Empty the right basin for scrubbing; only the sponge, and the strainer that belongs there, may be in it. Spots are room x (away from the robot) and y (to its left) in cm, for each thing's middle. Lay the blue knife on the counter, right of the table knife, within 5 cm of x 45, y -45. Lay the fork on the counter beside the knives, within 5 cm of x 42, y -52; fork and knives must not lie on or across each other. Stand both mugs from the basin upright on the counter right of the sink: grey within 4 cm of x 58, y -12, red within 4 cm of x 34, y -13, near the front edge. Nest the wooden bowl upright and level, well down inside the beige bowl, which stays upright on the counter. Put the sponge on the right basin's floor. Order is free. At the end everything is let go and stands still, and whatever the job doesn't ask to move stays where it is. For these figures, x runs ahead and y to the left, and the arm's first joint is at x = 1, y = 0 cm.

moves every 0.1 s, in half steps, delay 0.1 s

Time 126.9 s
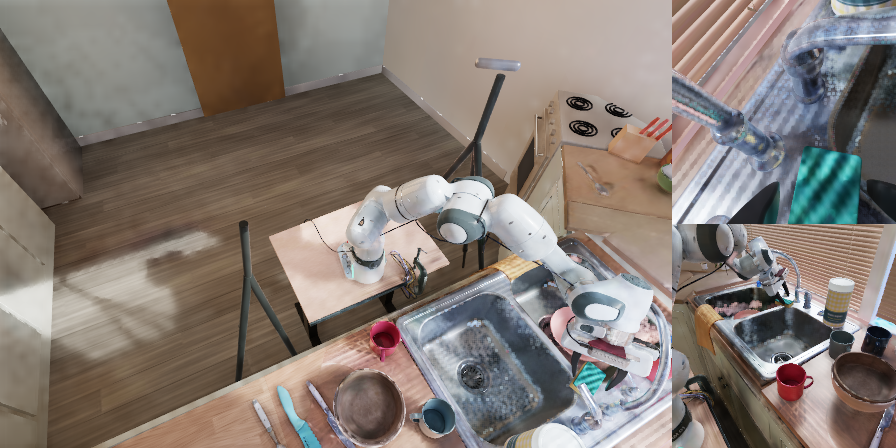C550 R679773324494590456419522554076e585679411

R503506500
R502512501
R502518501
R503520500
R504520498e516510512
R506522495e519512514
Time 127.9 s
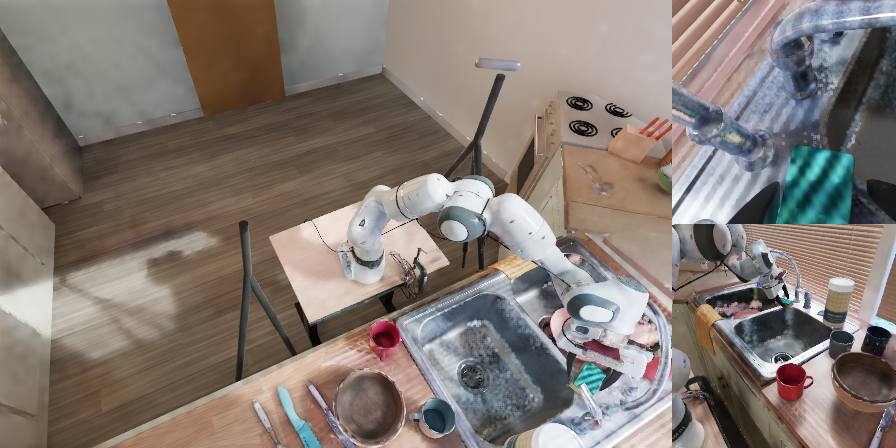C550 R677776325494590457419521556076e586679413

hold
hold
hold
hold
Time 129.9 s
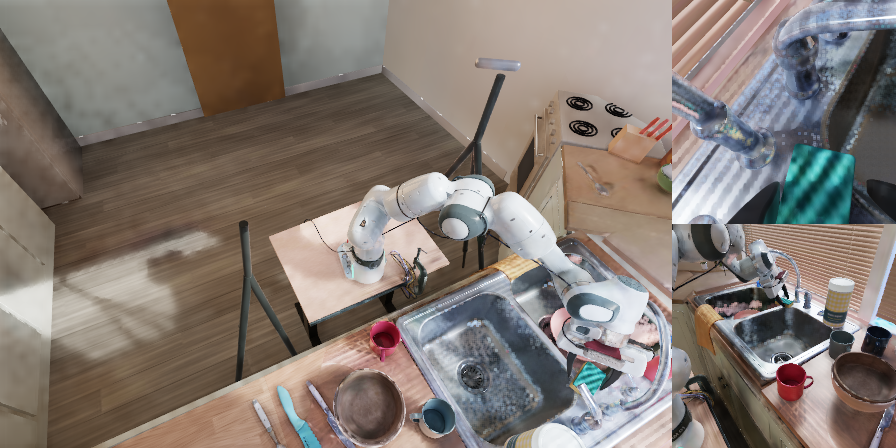C550 R678776325494590457417519552076e587679414

R510500483485488516500e528524519
R509504484488492513500
R513508490491496508500
R511506488495498504500
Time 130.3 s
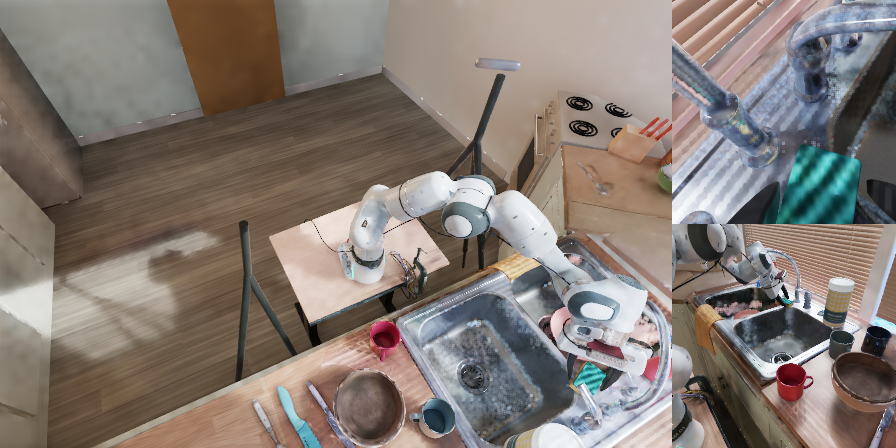C550 R678777324491588453413516547076e589681416

R508504486
R508504486
R508504489
R508502489
R508502489
R508502489
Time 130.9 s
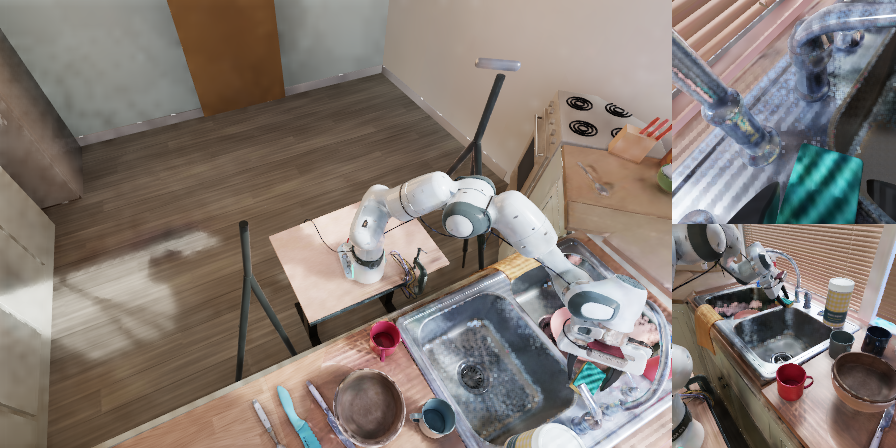C550 R678777324491588453413516546076e590681416

R507504490
R505504494
R500504497
R498504499
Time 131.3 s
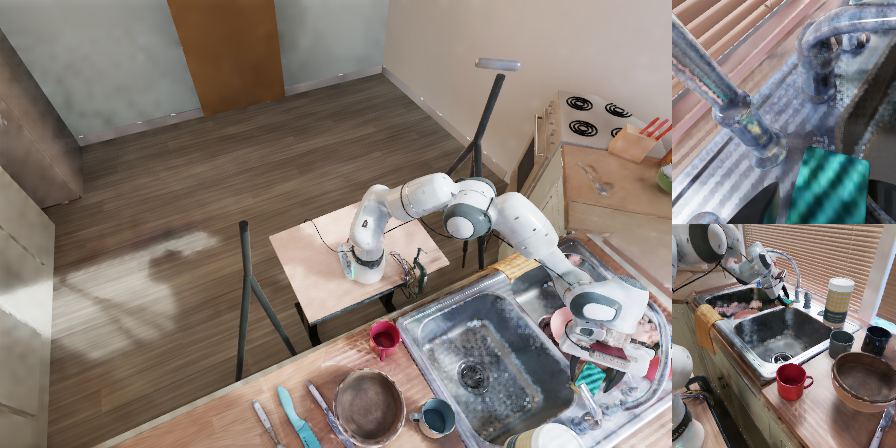C550 R679777323491587452413517546076e590683416

R496504502
R496504502
R494506501
R493508500
R493510500
R491510498
R491510498
R491510498
R491510498
R491510498
R491510498
R491510498
R491510498
R491510498
R491510498499502502495
R491510498499502502495
R493510500499502502492
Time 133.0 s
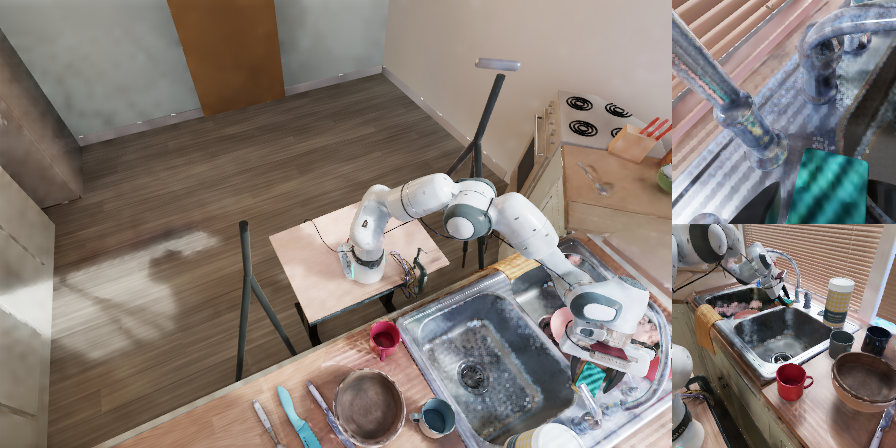C550 R679777322491587451412516545073e591683416

R494510501500502500492
R496508502500502500492
R498508503501502498492
R498508503501502498492
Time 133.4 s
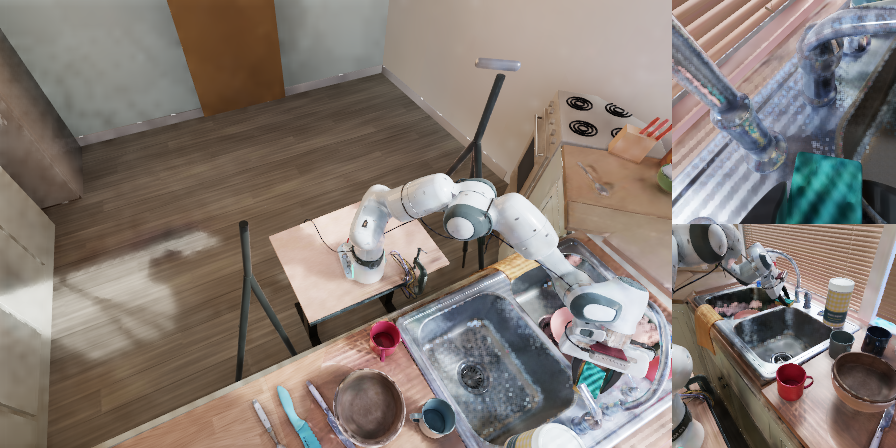C550 R679777322490587451412516545062e591683416

R500506503501502498492
R500506503501502498492
R502506504501502498492
R502506504501502498492
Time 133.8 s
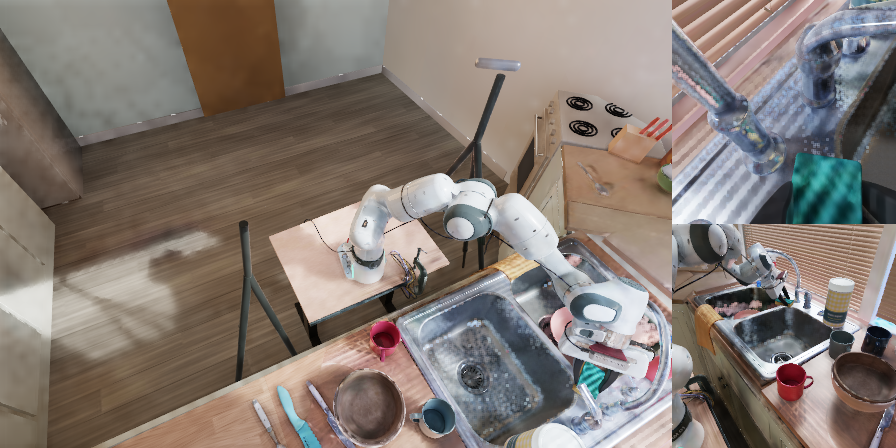C550 R678777322489586451412515545054e591683416

R502506504501502498495
R502506504501502498495
R502506504501502498506
R502506504
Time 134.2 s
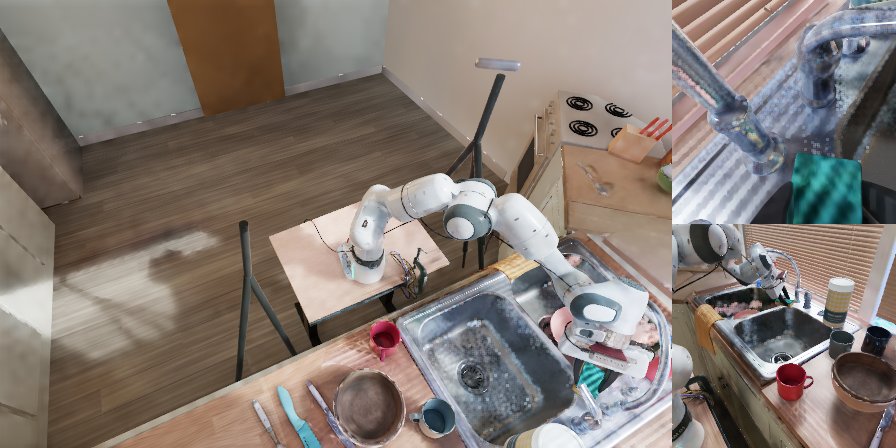C550 R678777322489586451412515545053e591683416

R502506504
R502506504
R502506504
R502506504
R502506504
R502506504
R505484516
R507464528
R483450540
R457436548
R429424554
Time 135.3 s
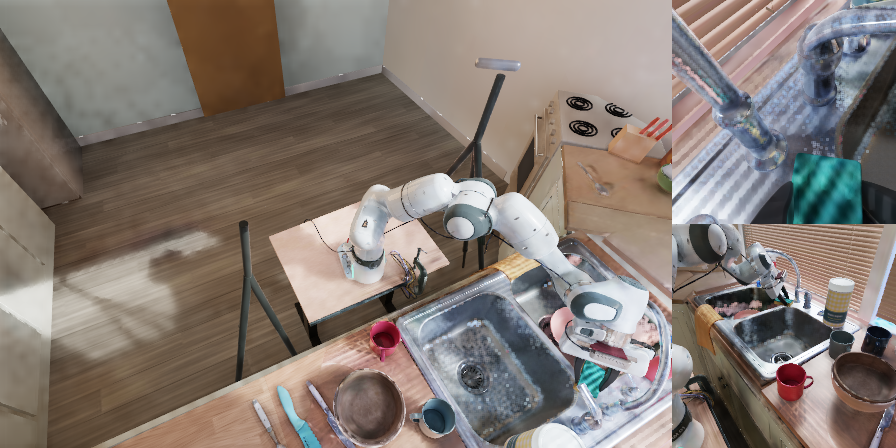C550 R679776323490586451412515545053e590682416

R428430546
R410440543
R398454539e430408550
R388466536e424410551
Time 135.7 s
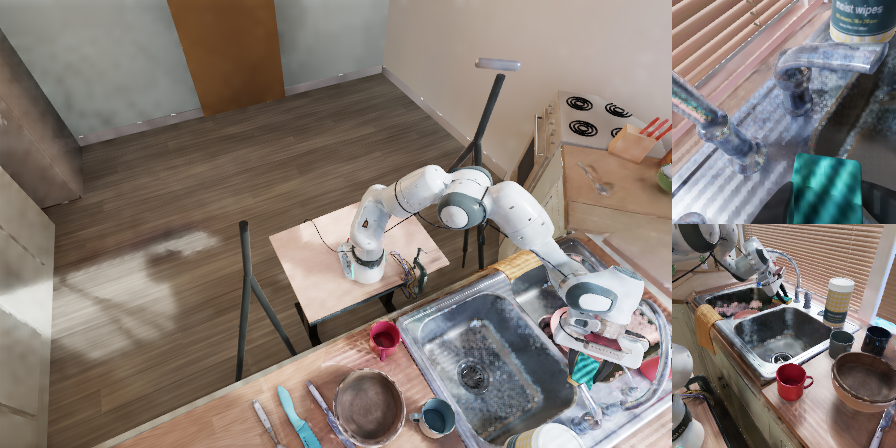C550 R671770326489587451412514546053e585674419

R406472535
R406482539
R402486537
R394490535
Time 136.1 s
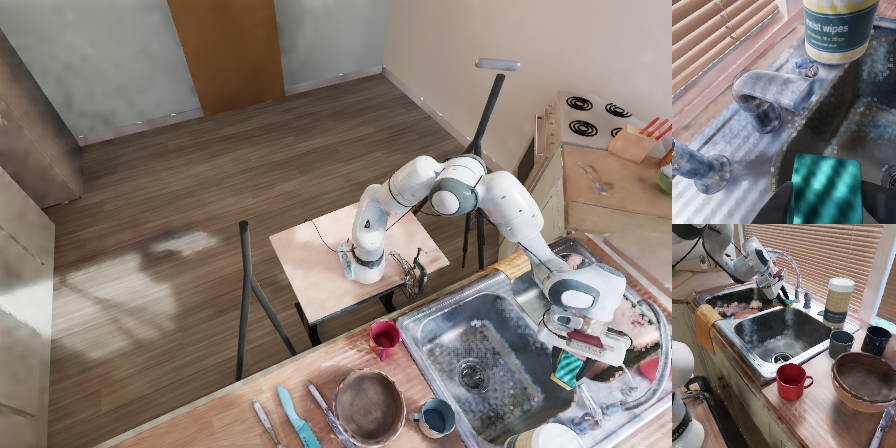C550 R659769328488586451412514546053e579666423

R412488531499498494500
R416502532500498493500
R420518530502498494500
R417534530502500494500e464468525
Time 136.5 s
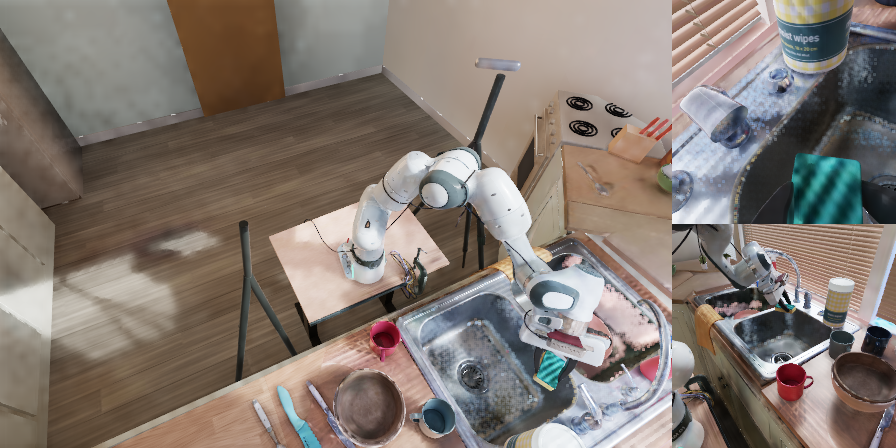C550 R647771328488586450412514545052e573661424

R434524528e474476525
R445534524
R458546523
R460564517
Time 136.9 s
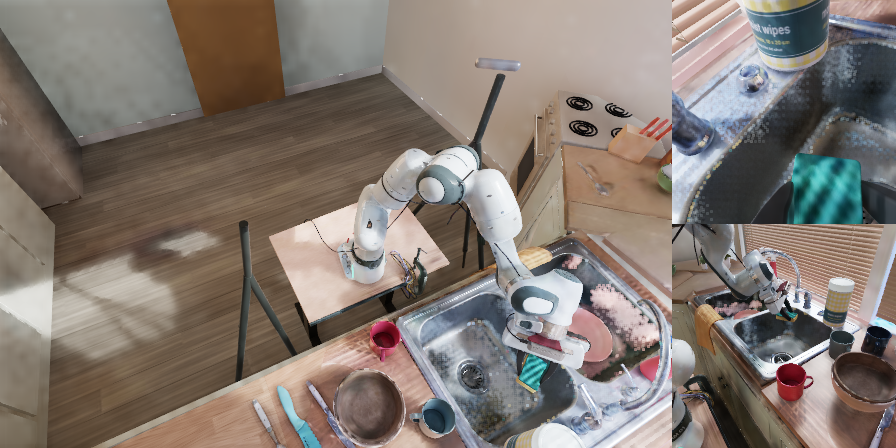C550 R638778329488586450412514545052e572660426

R467552510
R470560503e533520512
R474564498e545530514
R475574496498500496500
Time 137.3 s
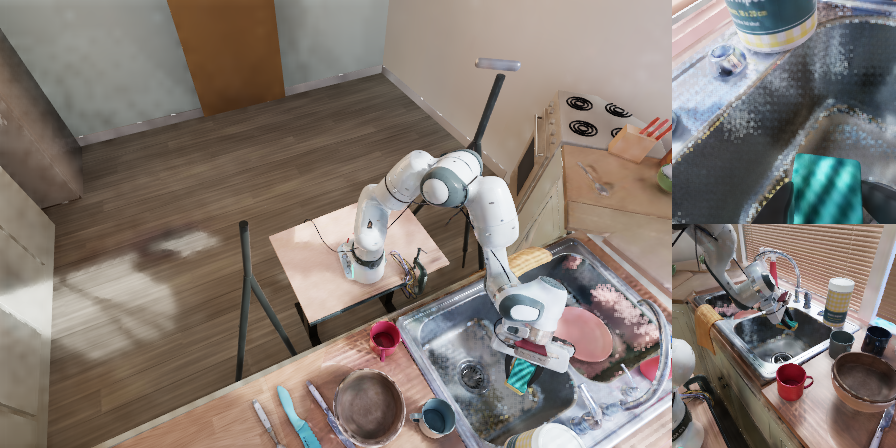C550 R633788329489586450412514545052e576663425

R482560504
R487564500
R492566494502504494500e551548508
R496570489502504494500e555558506
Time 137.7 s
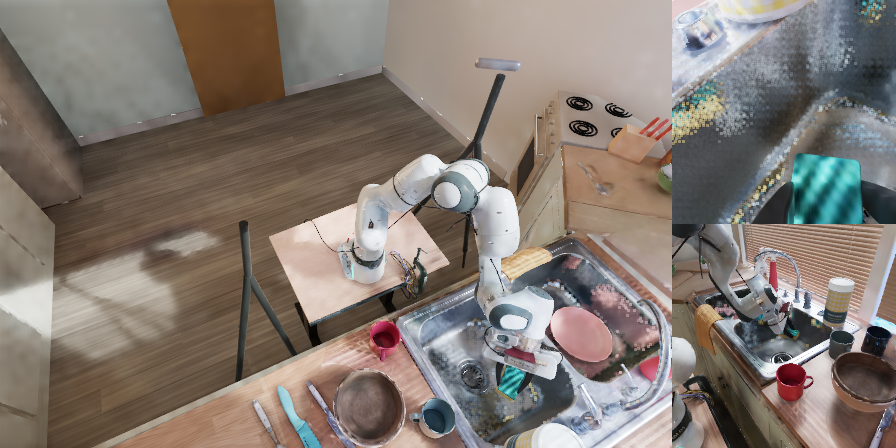C550 R630802328489586450411514544052e585671425

R498554486
R502550481
R504540481
R504534481
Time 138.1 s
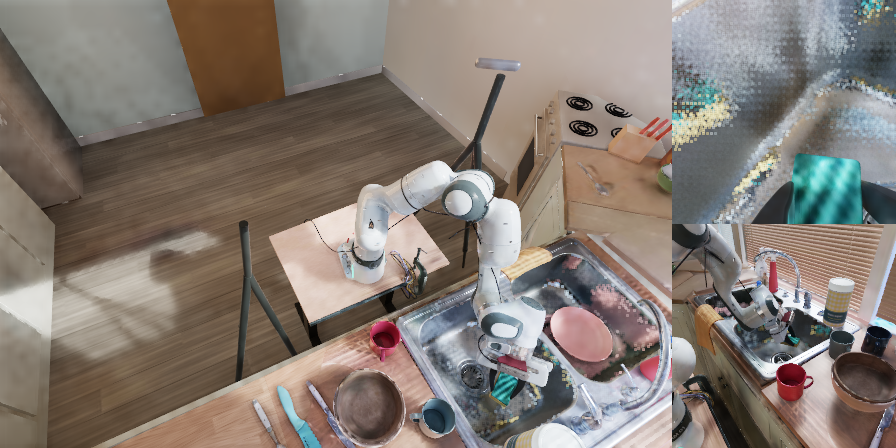C550 R629812326489586451411514544052e591678425

R504528481e524536501
R505524484499502494500e522530501
R505518486
R506512489
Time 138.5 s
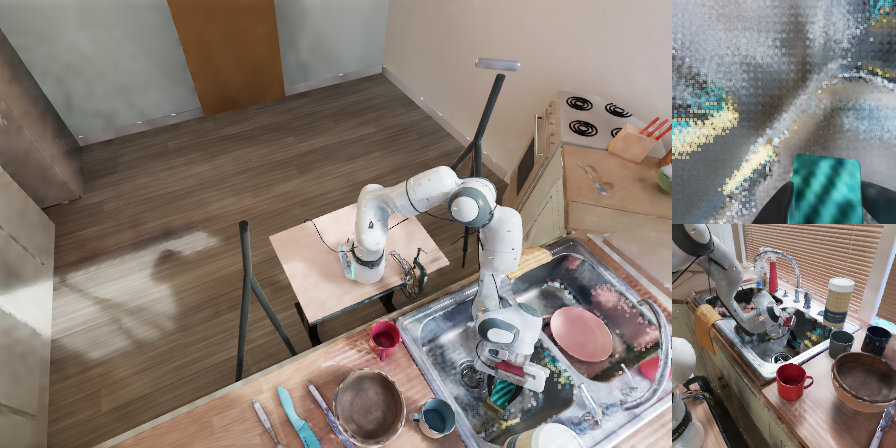C550 R629818324488586450411514544052e595684424

R504506491
R503498492502502494500
R505498494502502494500
R504500495502502494500e503504502
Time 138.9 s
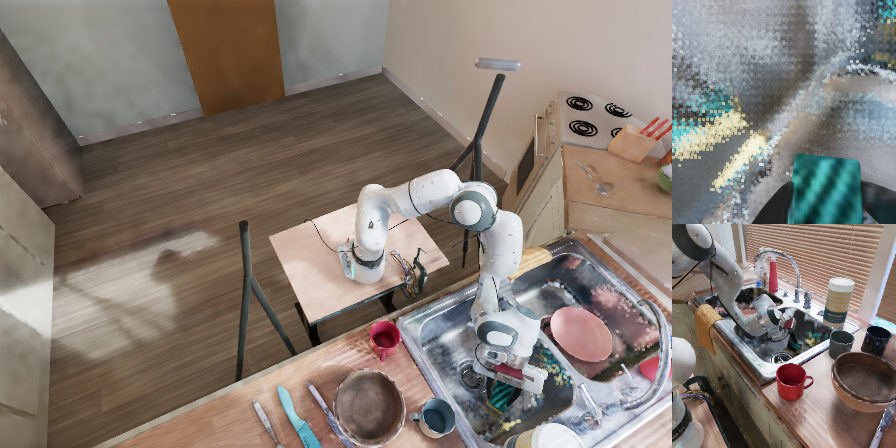C550 R629821323488585449411513544052e597688424

R504502498502502494500e505506504
R504500498502502494500
R504494501
R504490501
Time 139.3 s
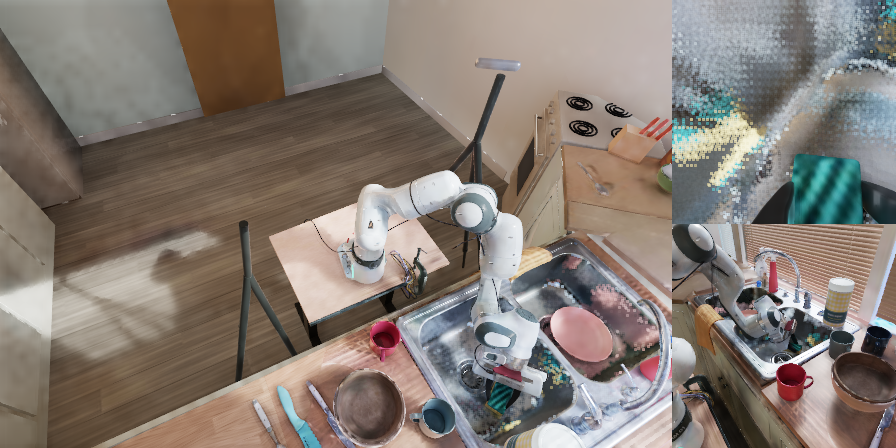C550 R629823323488586450411514544052e598690424

R506486502
R506486502
R503486502
R502488504
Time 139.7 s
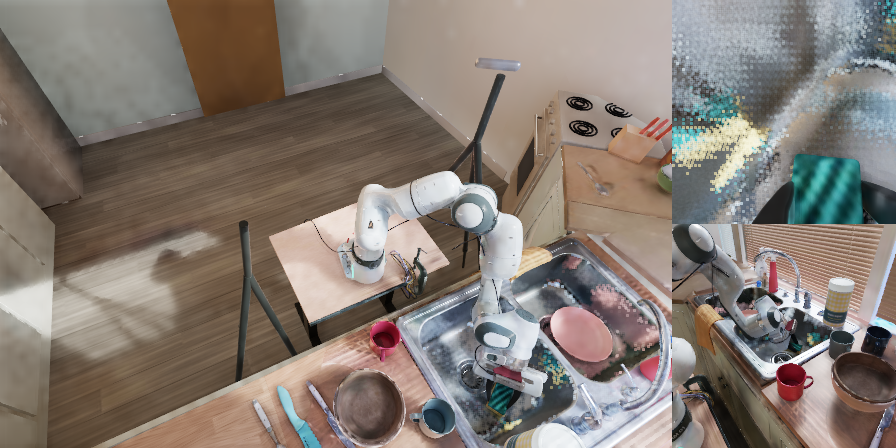C550 R629823322489586450412515545051e598690424

R501490506
R498490506
R497492508
R495494506
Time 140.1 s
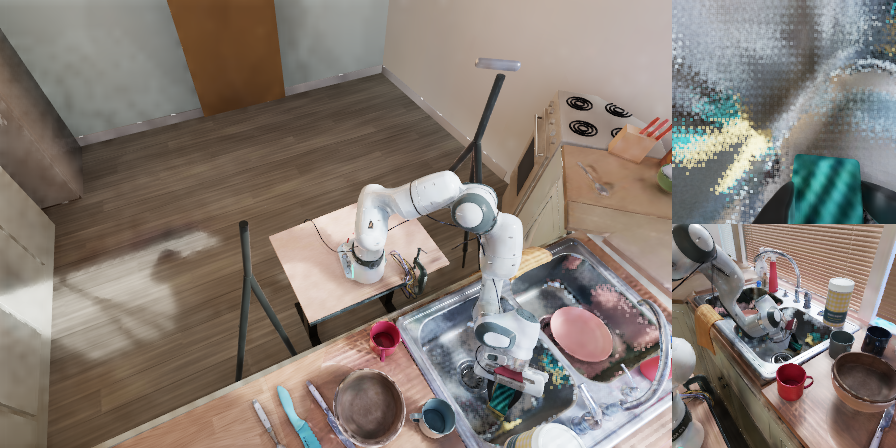C550 R630822322490586450412516545051e598690424

R492498507
R492500507
R492500507
R495500504
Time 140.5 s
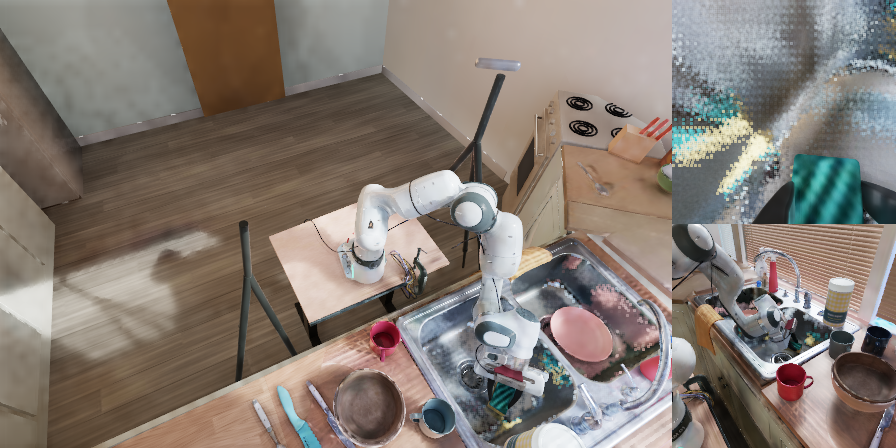C550 R630822323490586450412516545051e598689424

hold
hold
R500498497500500500506
hold
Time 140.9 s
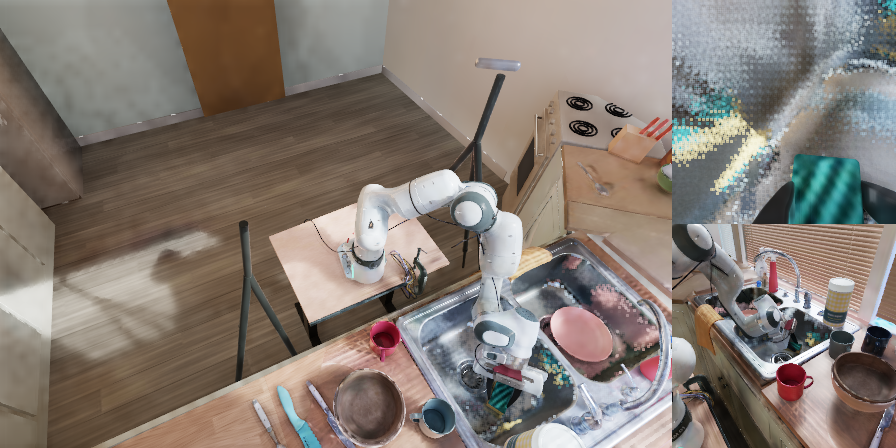C550 R629822323490586450412516545051e597688424

R500500497499500502518
R500500497499500502518
R500500497499500502510
hold
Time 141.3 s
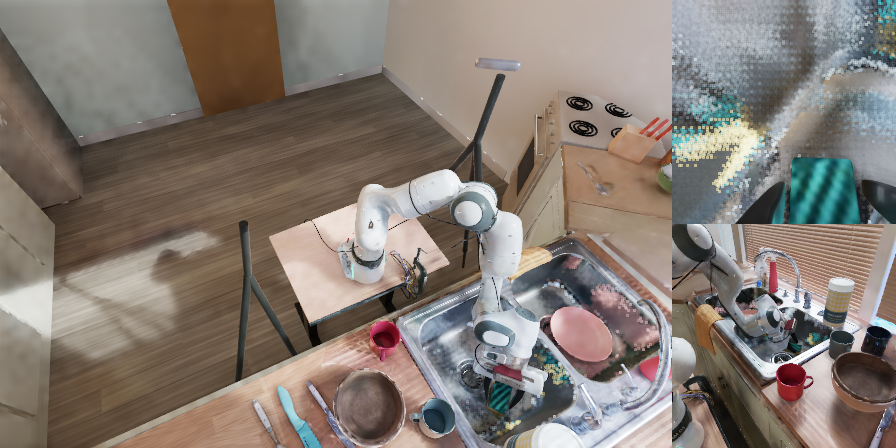C550 R629822323490586450412516545068e597688424

hold
hold
hold
hold
hold
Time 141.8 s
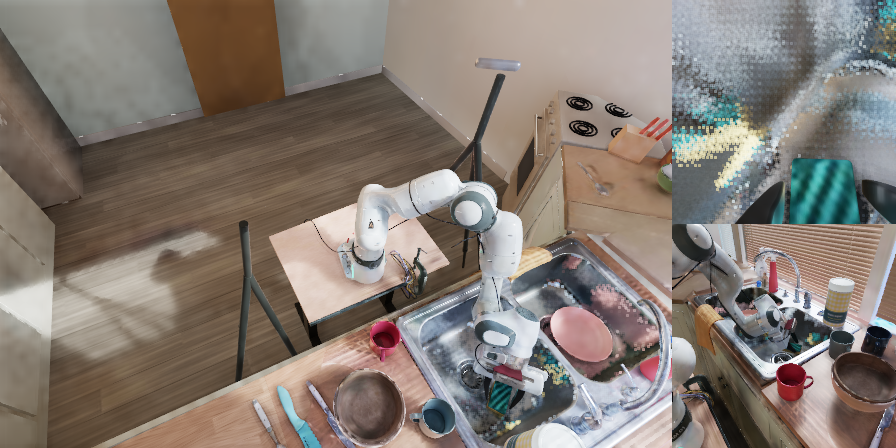C550 R629821323490586450412516545068e597688424

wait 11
R504500498
R504500498
hold
hold
hold
hold
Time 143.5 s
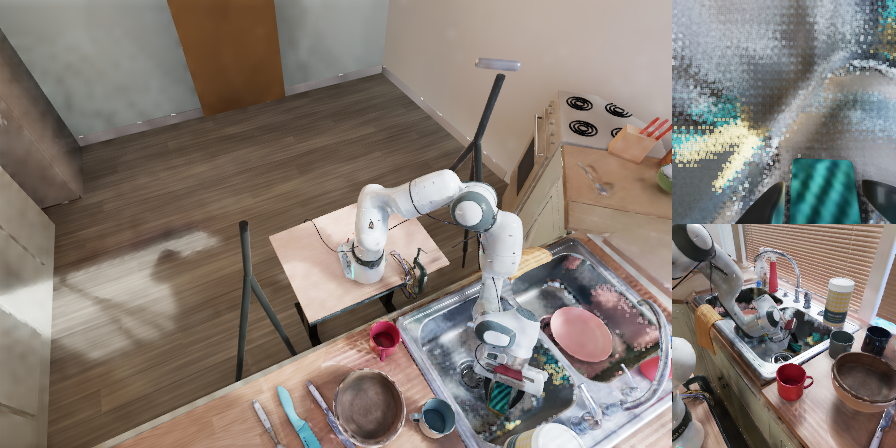C550 R629822323490586450412515545068e598688425

hold
R503462522
R508422546
R506386565512494501500
R495364586524490501500
R482360591540482500500
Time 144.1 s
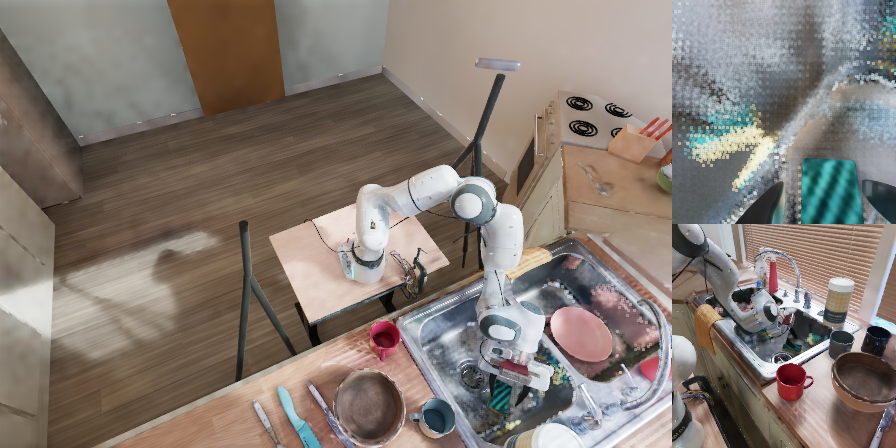C550 R633814325489585448411515543068e595684428

R468358583549476502500
R465366574554470498500
R468372566554468495500
R474378561552466491500
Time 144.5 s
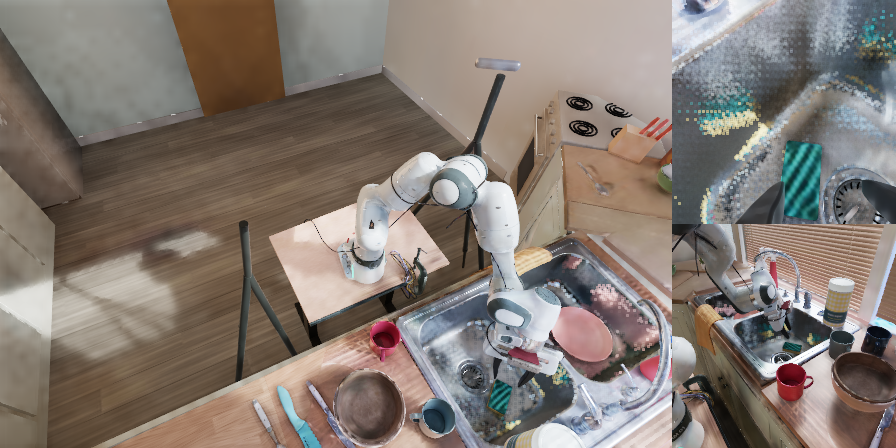C550 R630796334490593466407503537068e579666427

R480386560550466490500
R484392561548466489500
R488392559546466489500
R496418539533474490500
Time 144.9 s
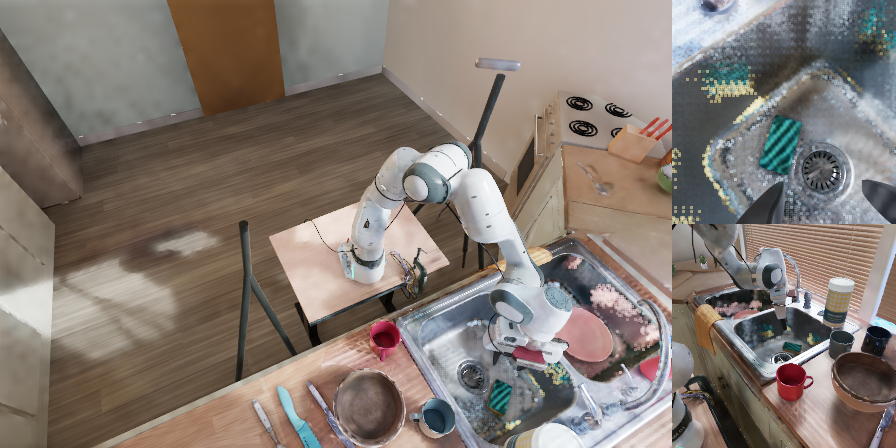C550 R626781341495599489403498523068e563656424

R502444524519484492500
R505470514509490492500
R509486512506494495500
R507490510504494495500
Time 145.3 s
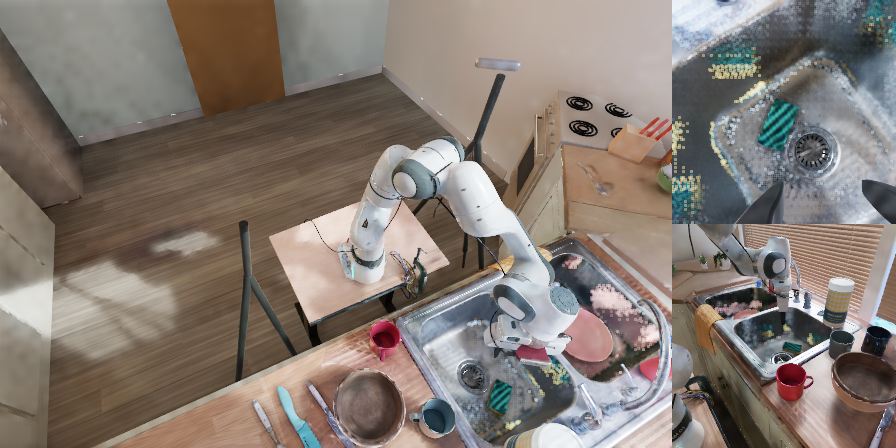C550 R625773344498600498401498516068e557653424

R506490509504496495500
R502488504504498495500
R502488501
R500488500
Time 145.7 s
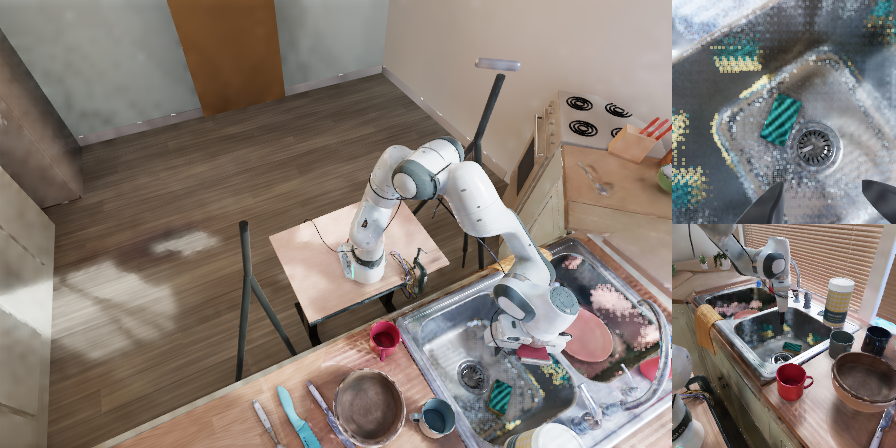C550 R626773345499600499401499514068e557653424

R499490502
R500494503
hold
hold
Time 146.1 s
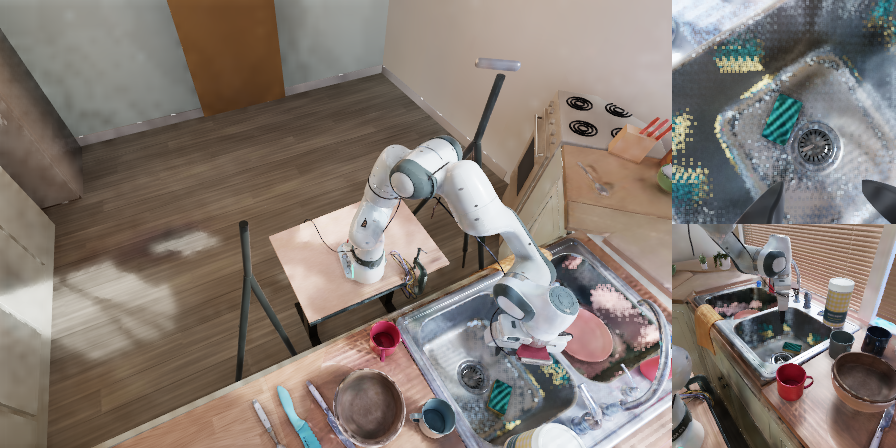C550 R626772345500600500401500514068e556652424

R499504502
R500504500
R500504500
R500504500
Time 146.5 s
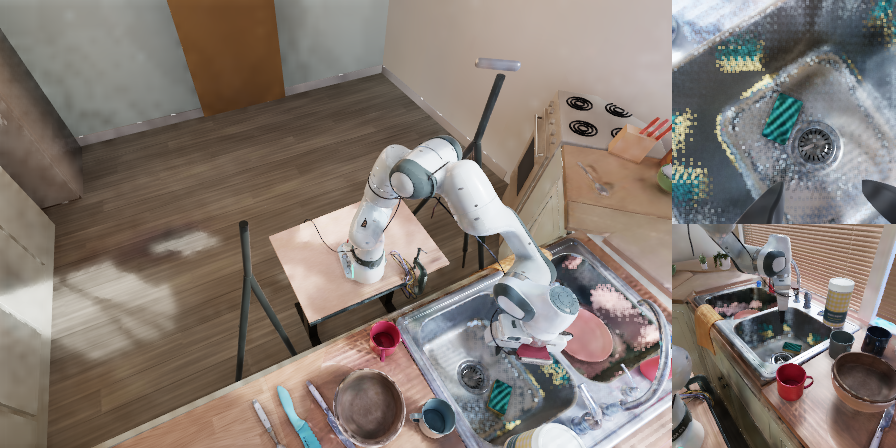C550 R626772345500600500401500514068e556652424

hold
R500504500
hold
hold
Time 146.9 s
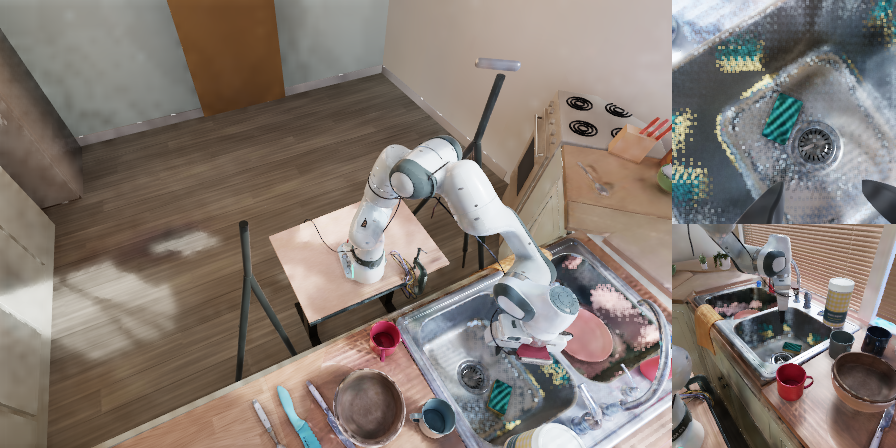C550 R626772345500600500401500514068e556652424

hold
hold
hold
hold
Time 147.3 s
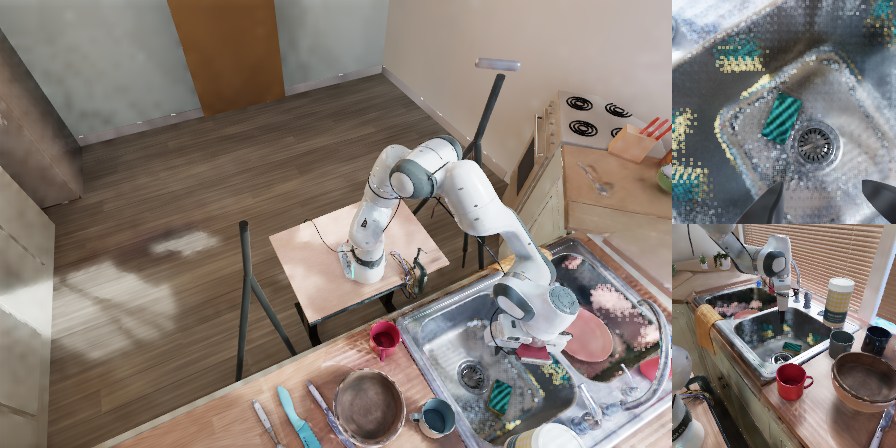C550 R626772345500600500401500514068e556652424

hold
hold
hold
hold
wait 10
done
